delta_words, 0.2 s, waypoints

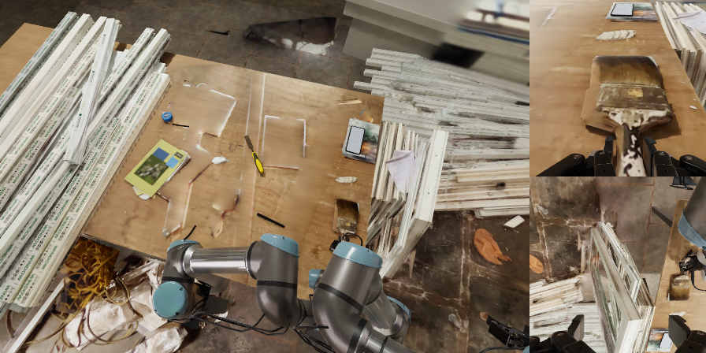R 641 837 -35, 12 88 47, -97 0 25, 88. L 377 1341 299, 18 64 75, 97 0 -23, 35. Camera 1358, 0 90 43, 100 0 0

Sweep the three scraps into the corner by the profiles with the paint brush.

R right 0 L left 1 up 2 away 1 close 35
